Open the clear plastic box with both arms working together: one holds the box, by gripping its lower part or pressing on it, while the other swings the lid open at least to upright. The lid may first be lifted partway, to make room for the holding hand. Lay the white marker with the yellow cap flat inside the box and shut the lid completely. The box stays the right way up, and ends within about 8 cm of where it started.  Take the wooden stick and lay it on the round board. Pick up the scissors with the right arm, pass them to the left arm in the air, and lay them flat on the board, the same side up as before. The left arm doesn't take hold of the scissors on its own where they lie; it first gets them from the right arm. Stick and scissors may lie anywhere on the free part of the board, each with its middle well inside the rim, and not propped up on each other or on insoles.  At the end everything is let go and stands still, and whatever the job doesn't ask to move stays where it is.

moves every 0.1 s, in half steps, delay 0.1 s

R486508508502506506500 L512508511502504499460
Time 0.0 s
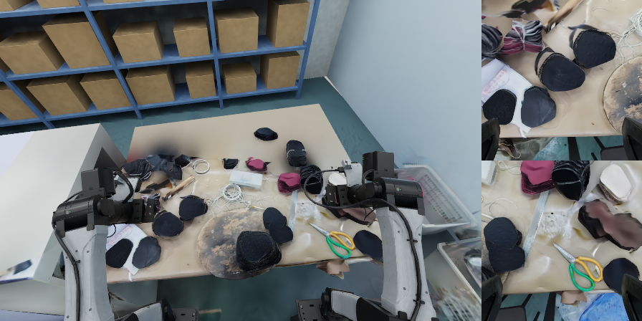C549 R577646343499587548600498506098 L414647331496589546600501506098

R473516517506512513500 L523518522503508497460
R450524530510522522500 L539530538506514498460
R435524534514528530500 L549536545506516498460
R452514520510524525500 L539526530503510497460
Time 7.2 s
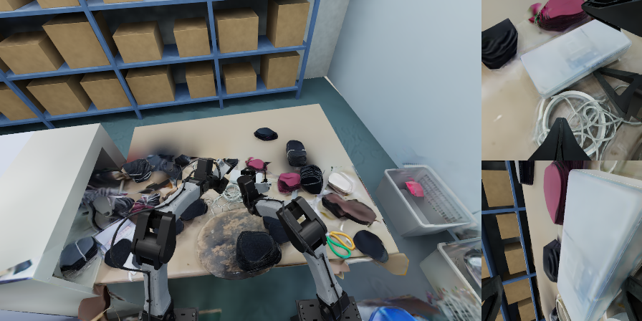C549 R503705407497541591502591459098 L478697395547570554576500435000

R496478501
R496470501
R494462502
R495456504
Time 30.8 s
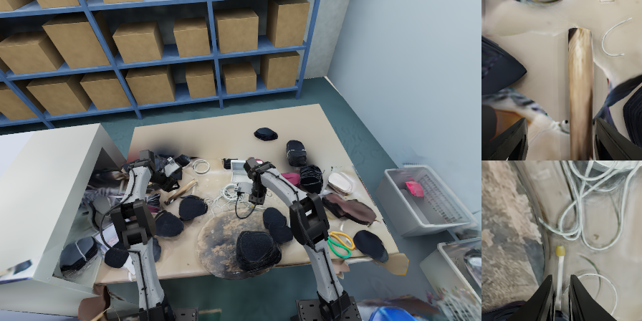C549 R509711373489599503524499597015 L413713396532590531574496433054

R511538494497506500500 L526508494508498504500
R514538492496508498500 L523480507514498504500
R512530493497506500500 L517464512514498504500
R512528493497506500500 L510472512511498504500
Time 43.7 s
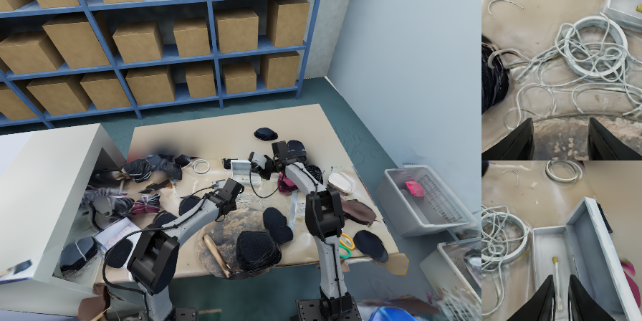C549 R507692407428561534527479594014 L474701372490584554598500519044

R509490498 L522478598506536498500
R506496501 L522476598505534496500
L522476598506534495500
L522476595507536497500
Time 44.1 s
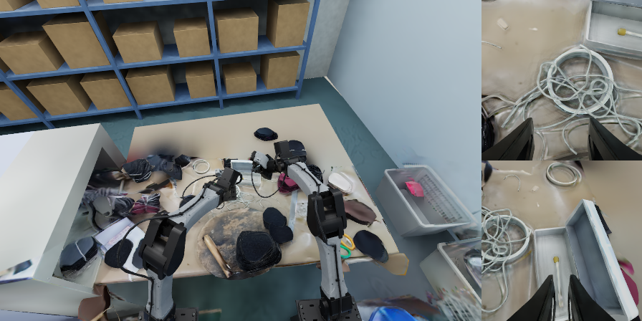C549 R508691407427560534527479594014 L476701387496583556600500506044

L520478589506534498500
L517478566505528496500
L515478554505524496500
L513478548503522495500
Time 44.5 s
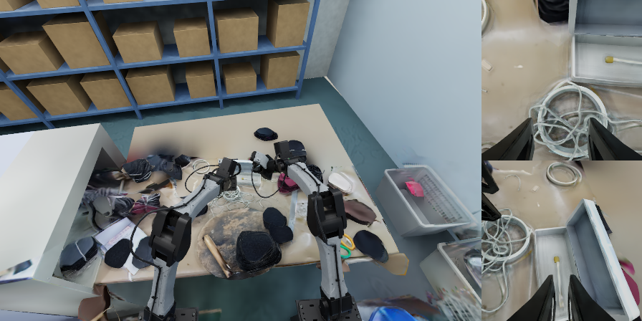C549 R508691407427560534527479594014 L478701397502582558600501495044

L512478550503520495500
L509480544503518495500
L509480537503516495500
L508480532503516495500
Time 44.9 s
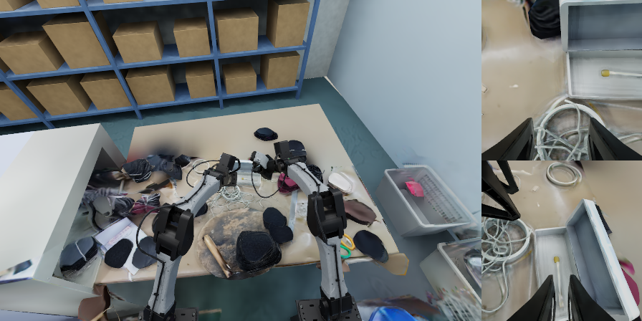C549 R508691407427560534527479594014 L478701402505581558599502489044

L508480529503514495500
L507480531502512496500
L505480529502512496500
L505480529503512495500
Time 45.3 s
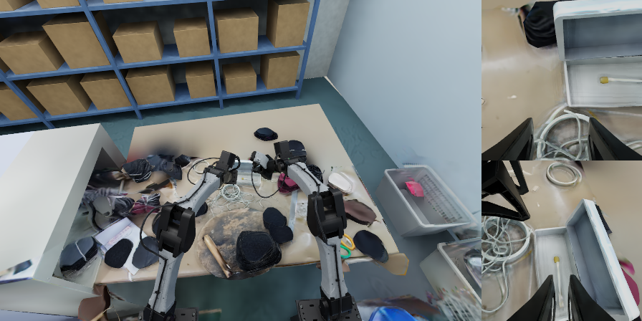C549 R508691407427560534527479594014 L479701405506581558599502486044

L503480520502510493500
L503480516502508493500
L504480512502506493500
L504478512502506493500
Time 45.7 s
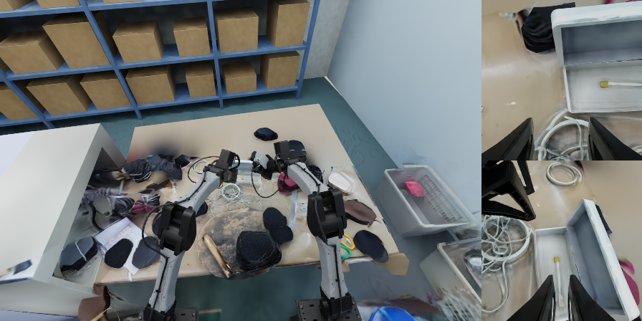C549 R508691407427560534527479594014 L479701406507581558599502485044

L504478512502506493500
L504480512502506493500
L503484510503506495500
L501492504
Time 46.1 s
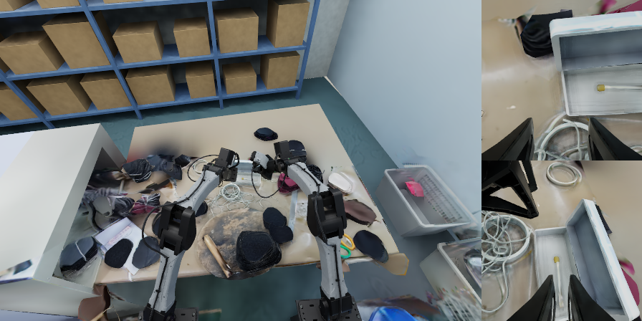C549 R508691407427560534527479594014 L479699407510580559598500483044

L503496503
L503496503
L501496502
hold
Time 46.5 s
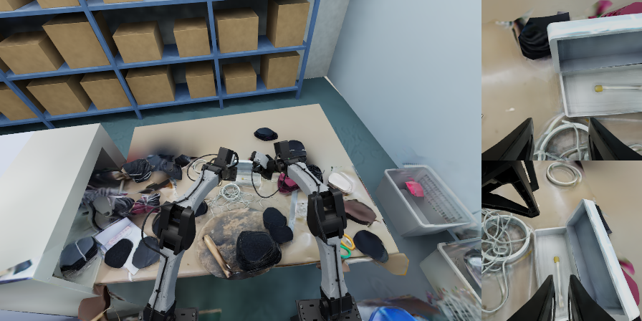C549 R508691407427560534527479594014 L479699407511580558598500481044

hold
R502506524503500497540 L501520514500498500486
R502512550506498498540 L504540525500498500486
R502524573506498498540 L507560531500498500493
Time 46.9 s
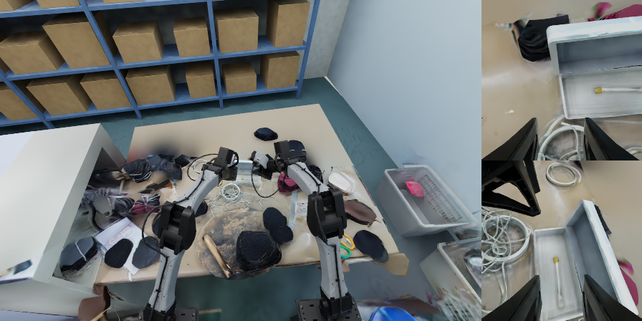C549 R507687411427558537528475593059 L480702410512580559598499481031

R505554573500498497540 L503566523
R505570560496498495533 L502554519
R502562547497498497514 L501534517
R498552530 L501520514
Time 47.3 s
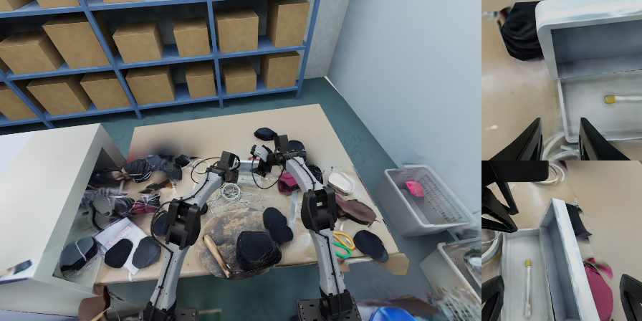C549 R509693420428559537528475593098 L481711412511581558598500482031

R497548515 L500514510
R499550508 L499514506
R498554507 L500516503
R498564501493498498500 L498518501
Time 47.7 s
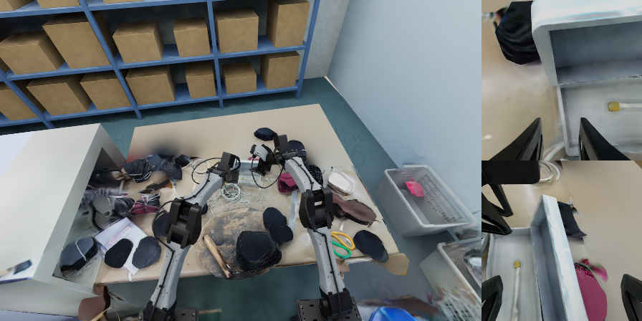C549 R508693422428557539528472592098 L481712414512579560598499482031

R499574498490498498500 L499524498
R500580497490498498500 L497528497
R500582497490498498500 L497528497
R501576494487498497500 L496524495
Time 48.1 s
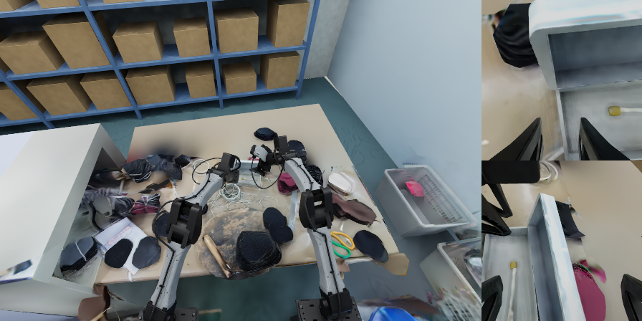C549 R508696423428557540528471592098 L481714415512579560598499482031

R501566494487498497500 L495522494
R501560494490498498500 L495520494
R502556496490498498500 L497522493
R501556494490498498500 L497522493
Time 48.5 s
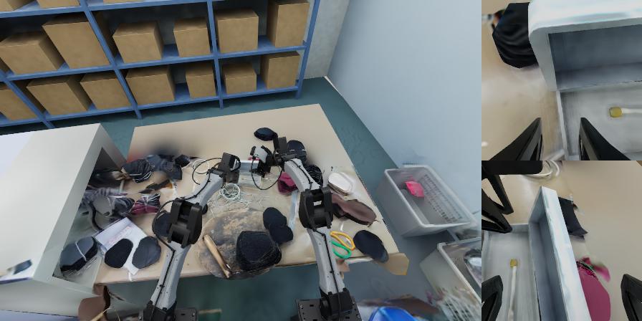C549 R508697422428557539528472592098 L481714415512579560598499482031

R500554497490498498500 L495522491494498502500
R500546497492498499500 L495520491494498502500
R500526497 L497514493
L498508494
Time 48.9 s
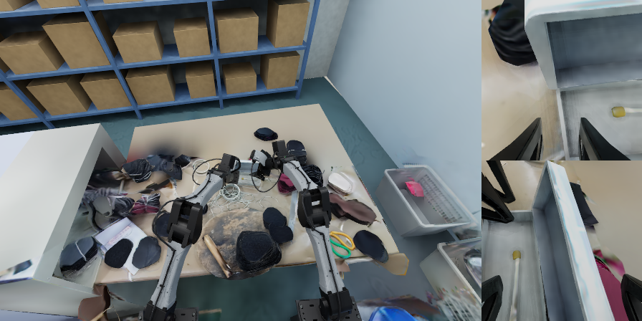C549 R509706422429560536527476593098 L481716414511580559598499482031

R497488500 L499504496
R497488500 L499504496
R497488500
R498488501
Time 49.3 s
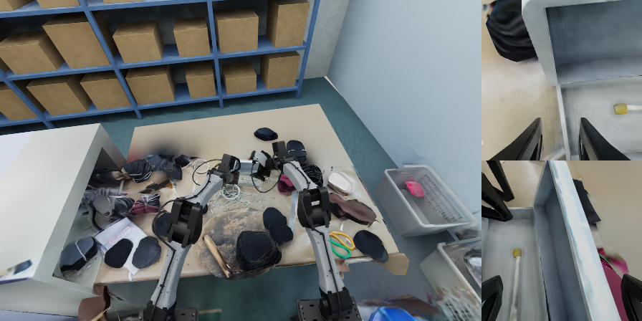C549 R508705422428560536527476593098 L481716414511580559598500482031

R498490501
R498488501
R500490503
R500490503
R500490503
R500490503
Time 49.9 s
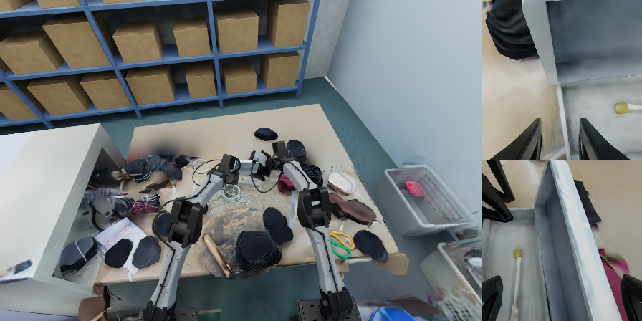C549 R508705422428559536527477593098 L481716414511580558598499482031

R498492501
R500494500
R500496500
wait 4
L500498500500500500470
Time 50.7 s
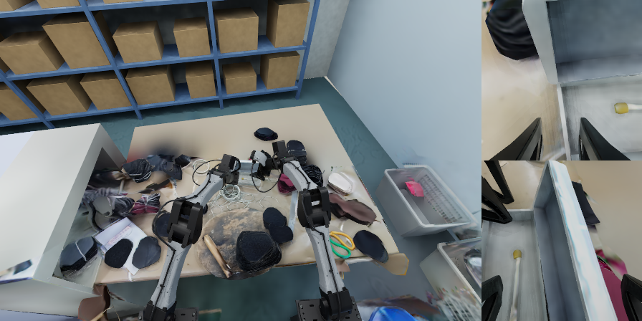C549 R508705422428559536527476593098 L481716414511580558598499482020

L500498500500500500470
L501498502500500500492
hold
hold
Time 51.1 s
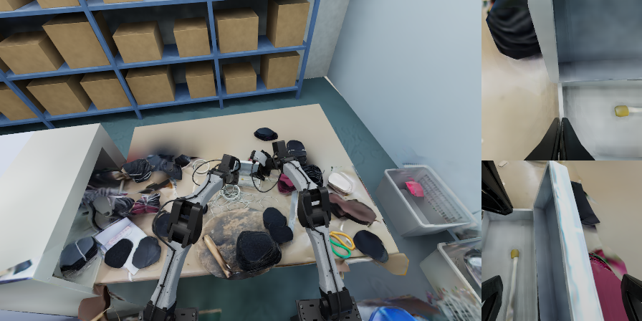C549 R508705422428559536527476593098 L481716414511580558598499483003

hold
R501496482
R501496466
R500490446
R496488441
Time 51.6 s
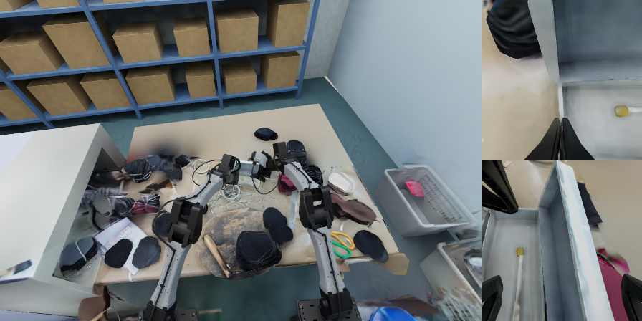C549 R509704418428559537527475593098 L481716414511581558598499483003

R496492444 L503498503
R496502463 L503498503
R492512465
R490520465493500498500
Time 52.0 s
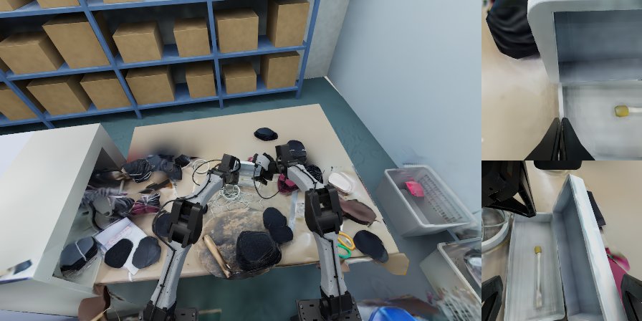C549 R510700412427557538527473592098 L481716414511581558598499483003

R487520462493500498500
R485522466493500498500
R485524468493502498500
R485524468493502498500
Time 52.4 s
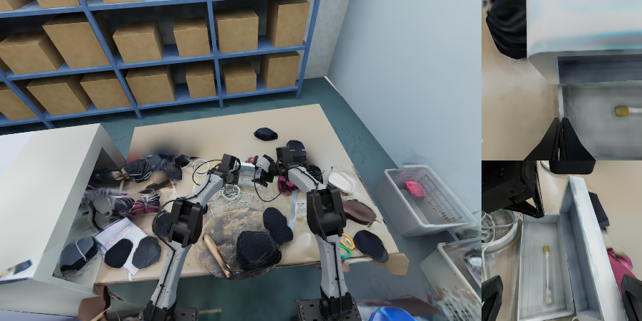C549 R510699408427557538527473592098 L481716414511581558598499482003

R485524466492502496500
R485524468492502496500
R486524476492502496500
R488524482493502498500
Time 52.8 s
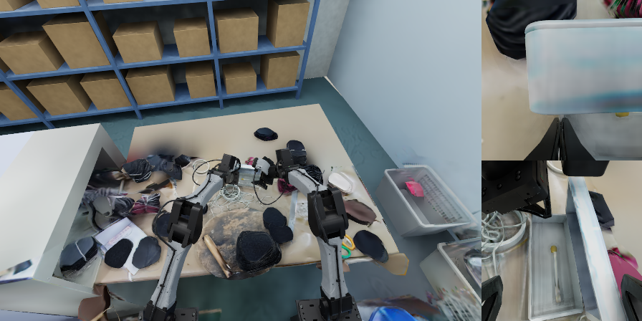C549 R510699406428558538527473593098 L481716414511581558598499482003

R490522485493502498500
R489522486493500498500
R489522486493500498500
R489520486493500498500
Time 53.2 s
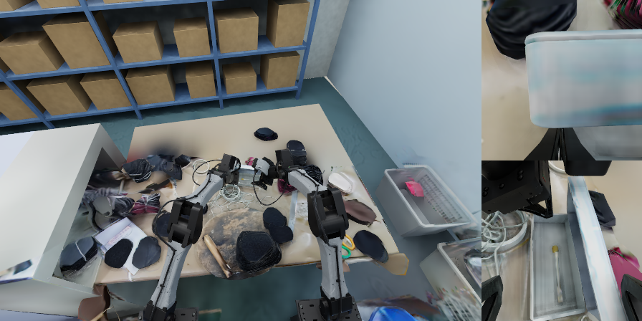C549 R510699406428558538527473592098 L481716414511581558598499482003

R490520488493500498500
R492518491
R499510496
R503510497
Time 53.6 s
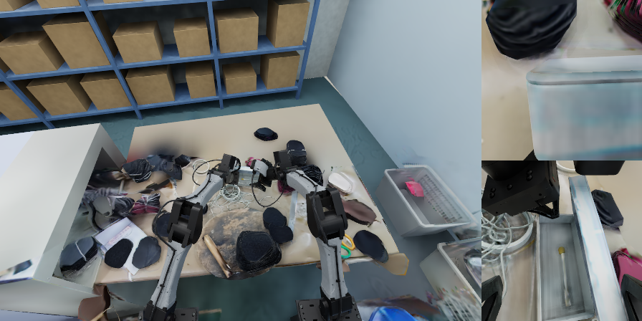C549 R508701404428559536526475593098 L481716414511581558598499482003

R503506500
R503504500
R501504502
R501504502
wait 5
L500496500500500500518
L500496500500500500518
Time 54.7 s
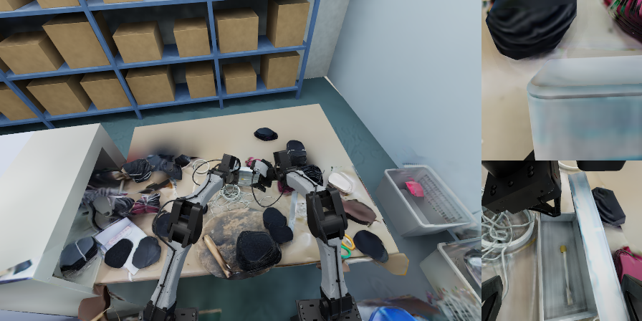C549 R508701404428559536527475593098 L481716414511581558598499482014

L500488500500500500512
L499480498
L498464491
L497454480
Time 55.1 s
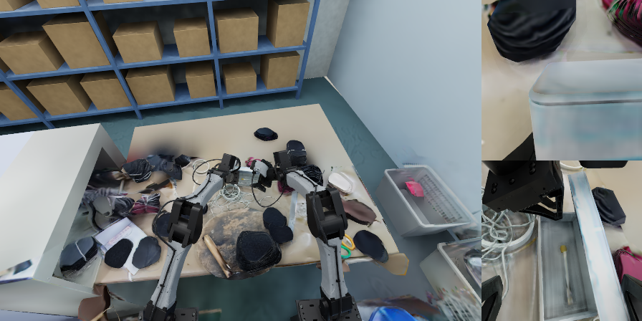C549 R508701404428559536527475593098 L481716414511581558598500482020

L486430467
L472408453
L467390447
R502508493 L463382445507504497500
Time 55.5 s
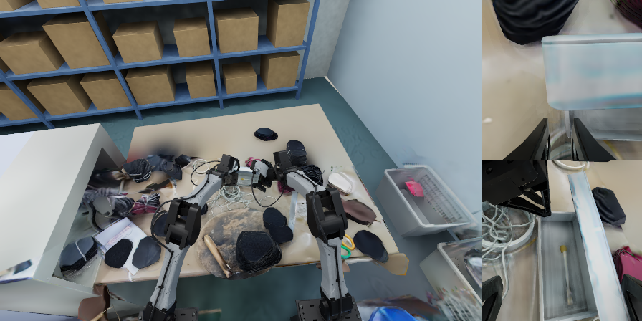C549 R508701404428559536527475593098 L479711408510582556598500482020

R503516485 L457394440507506497500
R504522479 L455412438506508498500
R501520469488504504500 L459426430509518495500
R497508464481506508500 L463436422511530494500
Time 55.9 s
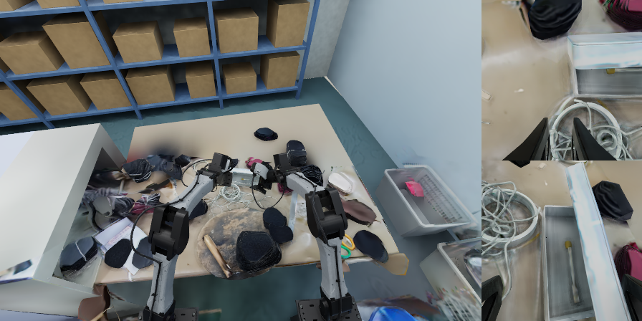C549 R509707401429561534528479594098 L472700398514580558598499478020

R493496469481506508500 L470448427508530494500
R489490468474506513500 L474454426511538494500
R486490463467506516500 L478462418512544493500
R484498464476504514500 L476468406511550494500
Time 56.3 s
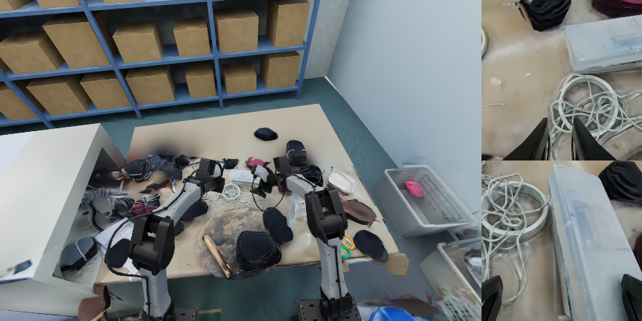C549 R509709398428563529533494594098 L467697387526578557592497462020

R485506471486502511500 L476466406514552492500
R486506476493498508500 L480464405515556490500
R488500479497496505500 L482466401515556490500
R488500479495496504500 L485468402515558490500
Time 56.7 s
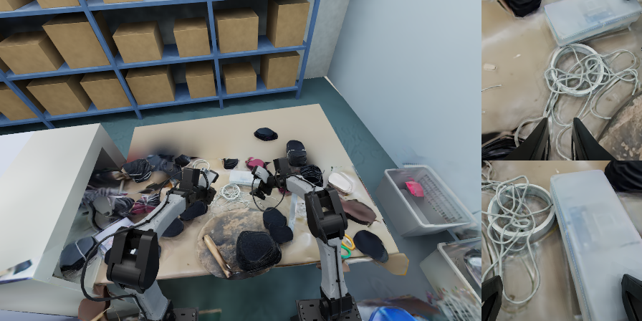C549 R508710397427562528534498594098 L461695376540575553583495444020

R489500480495496504500 L488468402517558489500
R489472480495496504500 L487472398517560489500
R488444479 L487474395517560489500
R497416477500498503500 L492472404518556488500
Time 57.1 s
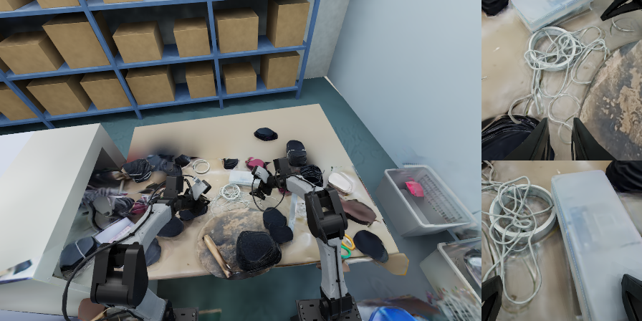C549 R508709394427563525534502594098 L456693361557571542564494424020

R503392482505500503500 L496472416520550489500
R508378488511500504500 L500472423520546489500
R528388477514502504500 L497476423518542488500
R546408468515504503500 L494476425518542488500
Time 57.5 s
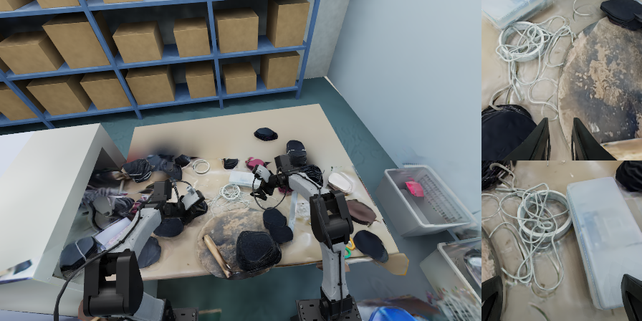C549 R509699390427564524534504594098 L454692352566567533550494413020

R560434450510506502500 L494476425520540489500
R571456445507506499500 L500474449521530491500
R573466444507506499500 L507474471519520492500
R570466441507504499500 L511476478515512493500
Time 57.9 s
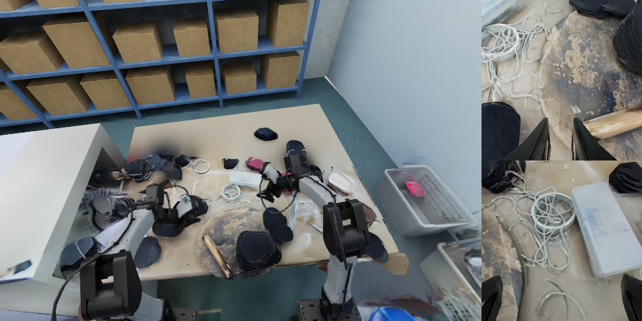C549 R520693380429565528539503592098 L452691346572564526536498407020

R548468461508502501500 L509480480508508494500
R546468461510500500500 L507482479505504493500
R551472451507500499500 L505482481505504493500
R565470440507502499500 L505486483503502495500
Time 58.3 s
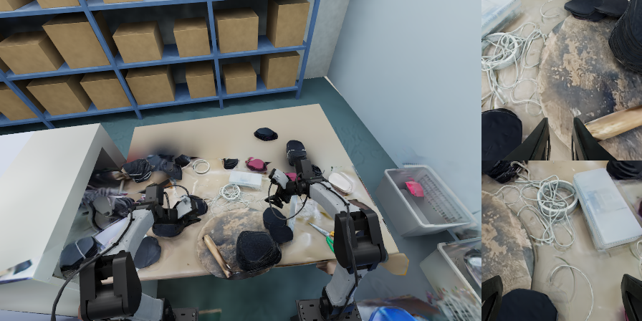C549 R527692373430565529541504591098 L452689345573563527534500406020

R548468461510502500500 L503494487
R546470461510500500500 L502500493
R551476451507500499500 L499502496
R565476440507502499500
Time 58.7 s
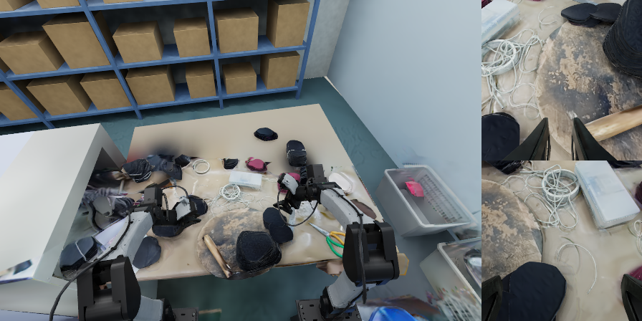C549 R537690365432567531545505589098 L453689344575561526533500406020

R546474461512500498500
R543474461513498500500
R550482450509500498500
R565484440509502498500
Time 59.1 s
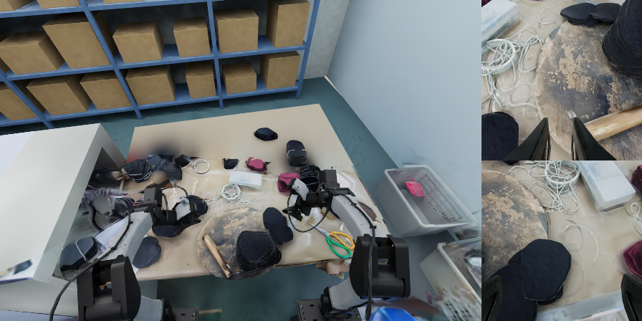C549 R546688357434567533548505588098 L453689344575561526533500406020

R543480461512500498500
R544486465512500498500
R553498457509500498500
R567502449507504497500
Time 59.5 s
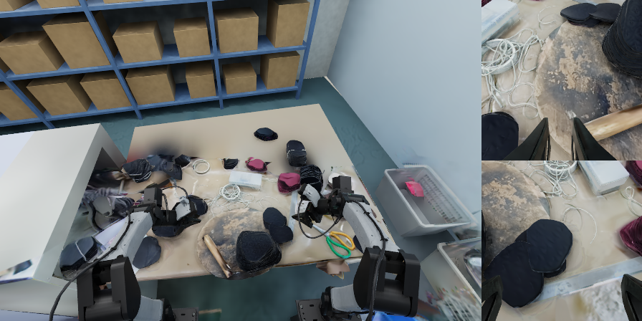C549 R554688352435568535551505586098 L453689344575561526533500406020

R545496466513500497500
R543504471513500497500
R552514469510502497500
R565524463507506497500
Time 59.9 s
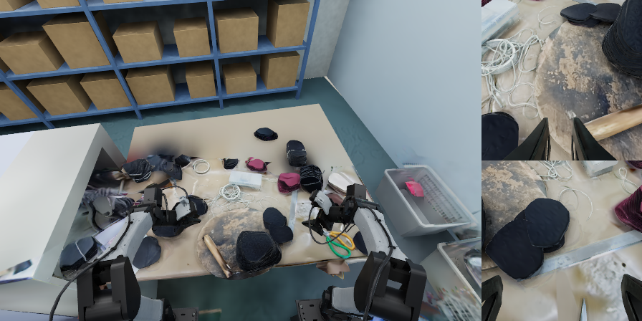C549 R565691346439569539556503583098 L453689344575561526533500406020

R543514473507500497500
R542522479507500497500
R551536480507504497500
R558548476503506497500
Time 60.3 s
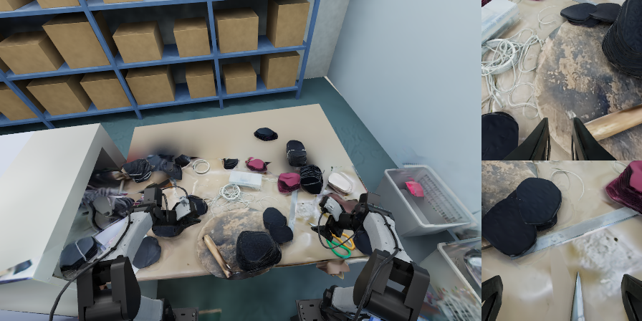C549 R572694343441569542559502581098 L453689344575561526533500406020

R542536482503502497500
R535528490506502495500
R534526491506502495500
R534528488505502496500
